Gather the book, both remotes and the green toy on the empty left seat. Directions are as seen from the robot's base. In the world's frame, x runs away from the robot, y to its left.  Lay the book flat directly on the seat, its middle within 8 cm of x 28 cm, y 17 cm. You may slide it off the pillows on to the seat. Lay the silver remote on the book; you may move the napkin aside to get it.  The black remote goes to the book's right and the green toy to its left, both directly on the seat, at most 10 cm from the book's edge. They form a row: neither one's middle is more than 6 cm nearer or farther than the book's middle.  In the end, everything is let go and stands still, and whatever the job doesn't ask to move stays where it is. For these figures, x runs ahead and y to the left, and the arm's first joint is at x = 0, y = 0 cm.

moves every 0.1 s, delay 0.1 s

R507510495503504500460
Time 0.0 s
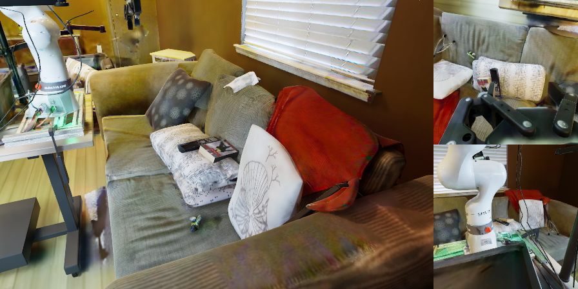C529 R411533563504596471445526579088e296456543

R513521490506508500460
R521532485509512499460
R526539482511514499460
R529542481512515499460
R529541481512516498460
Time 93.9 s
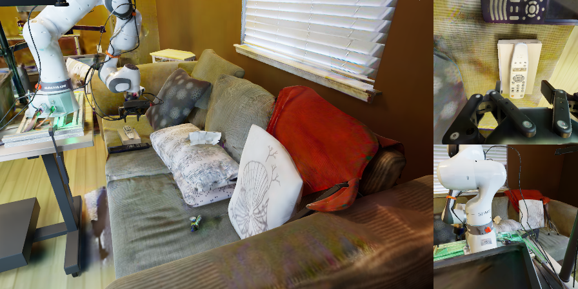C529 R376662618480597515411489455070e388499580

R532460455485505499500
R526468459488505499500
R517479470491504499500
R516485469493504500500
R517488467493504500500
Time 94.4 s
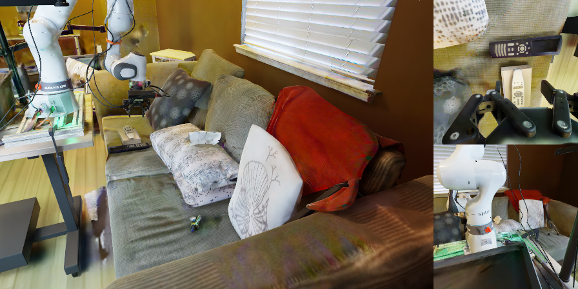C529 R387651604483599503409486460070e379482576

R521488462494504500500
R518490469495503500500
R518492467497503500500
R519494463498503500500
R521496456499503501500
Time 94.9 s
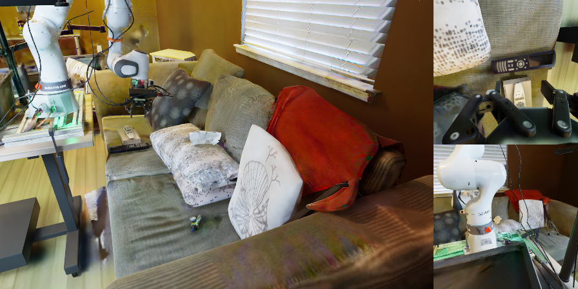C529 R392648594484599499407485466070e377478572

R517497463
R518498462500502501500
R518498461500502500500
R520498457500502500500
R517499466
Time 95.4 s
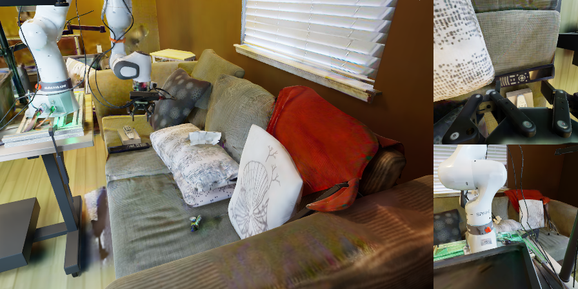C529 R399647578485599499405485471070e379477563

R518499464500501501500
R520499463500502501500
R523499458500502501500
R520500465
R521500463500502500500
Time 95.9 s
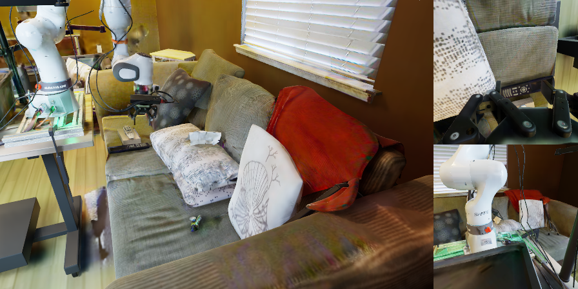C529 R404646567485599500404486475070e380477555

R522501461
R524501457500502501500
R520502464
R521502462500502501500
R521503461500502500500
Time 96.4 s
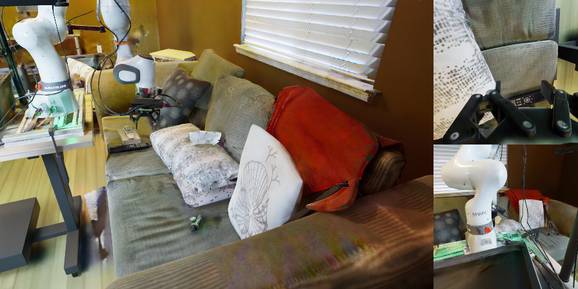C529 R411646553486599501403486479070e380477547

R523503457500503500500
R519504465
R520506463500502500500
R521507461499502500500
R523508456499502499500
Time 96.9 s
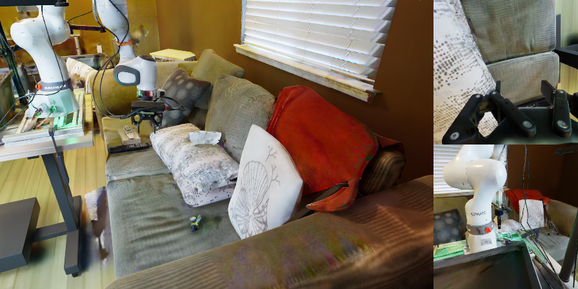C529 R417644539488599501402488484070e379477539

R519509464
R519509462500502499500
R519510460500502499500
R522510454500503498500
R518510462
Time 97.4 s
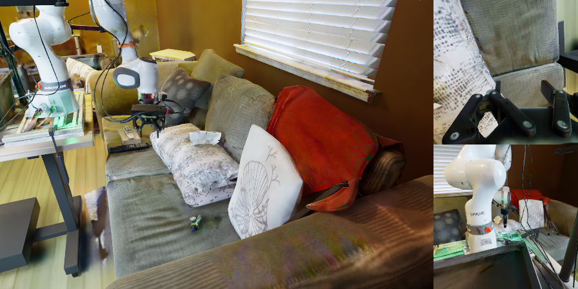C529 R424644526492600500401492489070e378478533

R518510460499502499500
R519510460499503498500
R522510455499503497500
R518510463499502498500
R518511460499502497500
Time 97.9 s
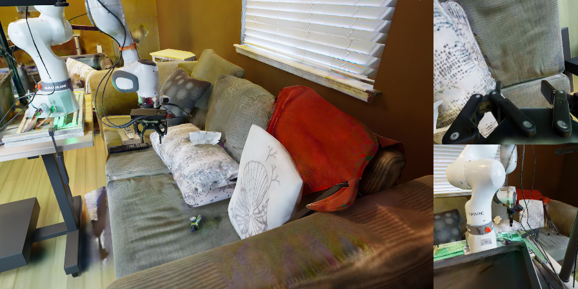C529 R429643512496600499400496494070e378480527

R519512458498503496500
R522511453498503495500
R519512461499502496500
R521512460499502495500
R522512458498503494500
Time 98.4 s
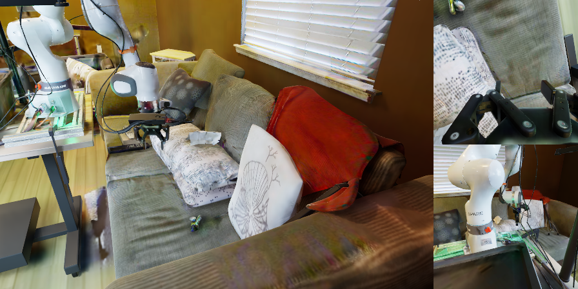C529 R433643500499600497400499499070e378482522

R525512454498504493500
R521512462499502494500
R522514460499502494500
R524515459498503494500
R527516455498504493500
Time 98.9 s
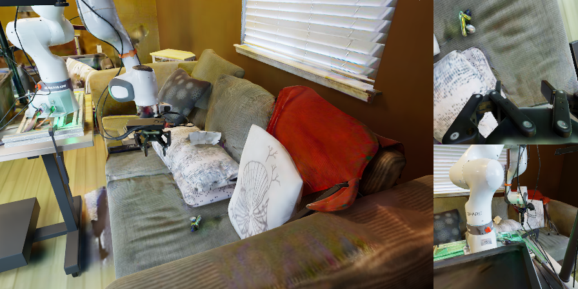C529 R439643485506600494400506504070e378486516

R524515464499503494500
R526521464498502493500
R529526464498502492500
R533530462498503492500
R527528469498502493500
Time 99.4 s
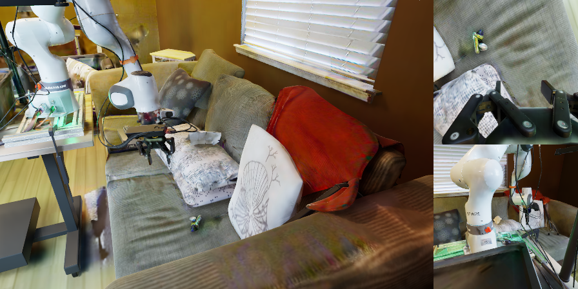C529 R445645474511599491401512508070e379492511

R529534472498502493500
R531540475498502492500
R535545475497502492500
R529540479498502493500
R528544482497503493500
